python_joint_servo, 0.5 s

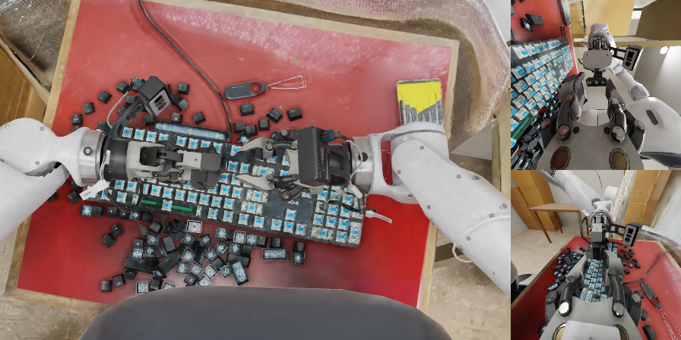R joints -40 -57 18 -70 -65 -51 -34, 377 32 142, -8 100 -1, 100 8 -1, 25. L joints 44 -49 -19 -68 -60 -32 -62, 376 70 140, 0 -100 -1, 0 -1 100, 34. Camera 187 0 987, 21 1 -98, 7 -100 0
right.servo_j([-0.705, -0.987, 0.311, -1.226, -1.135, -0.888, -0.602])
right.gripper.move(0.025)
left.servo_j([0.772, -0.854, -0.329, -1.191, -1.044, -0.567, -1.075])
left.gripper.move(0.034)

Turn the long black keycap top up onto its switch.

right.servo_j([-0.620, -1.028, 0.177, -1.168, -1.109, -0.852, -0.671])
left.gripper.move(0.028)
